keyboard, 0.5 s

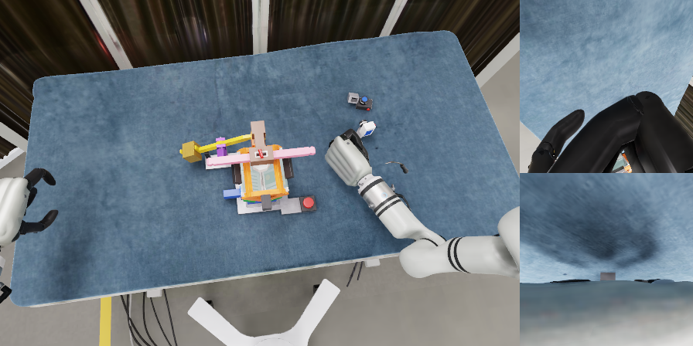R 231 736 358, 39 71 59, -84 1 54, 27, tips -18 96 109, -35 120 134, -30 86 77, -42 86 60, -61 81 54. L -377 581 173, 41 83 38, -4 -40 92, 45, tips 12 90 118, 34 127 143, 31 83 84, 45 84 67, 61 81 58. Camera 760, 0 93 36, 100 0 0

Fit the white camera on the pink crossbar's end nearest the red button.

R> d9 f7 w15 z8 L> z6
